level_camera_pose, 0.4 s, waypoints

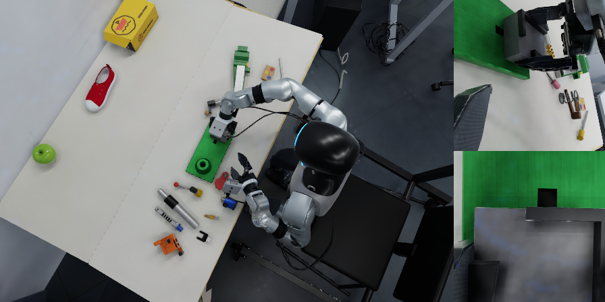R -25 1131 343, -20 88 -43, -91 -1 41, 64. L 34 1049 215, -41 31 86, 27 -86 44, 80. Camera 1159, 0 97 24, 100 0 0
R494783336480588457409499541064 L509762304459531586527414544080

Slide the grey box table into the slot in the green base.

R492782331480586454408500540024
